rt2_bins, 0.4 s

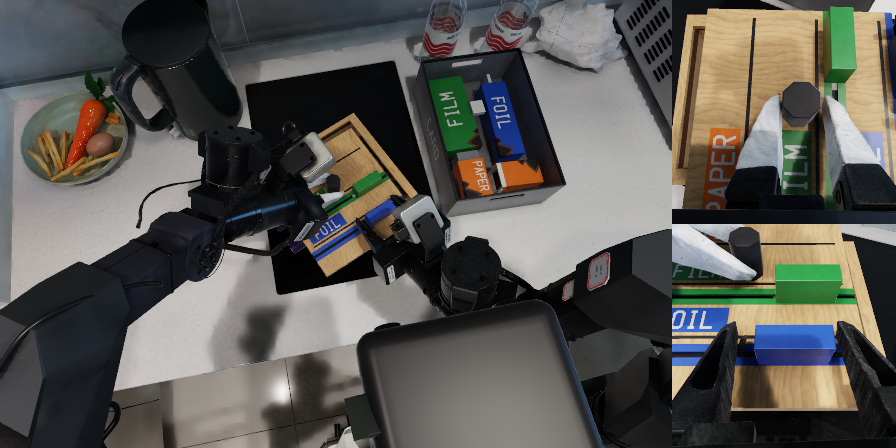R 325 -68 179, 87 32 -37, 34 -94 -1, 53. L 387 -8 180, 27 -74 -62, -94 -35 1, 20. Camera 162 40 743, 29 -7 -96, -24 -97 0

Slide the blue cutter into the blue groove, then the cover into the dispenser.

0 112 121 139 127 130 131 148 128 128 128 128 128 128 255
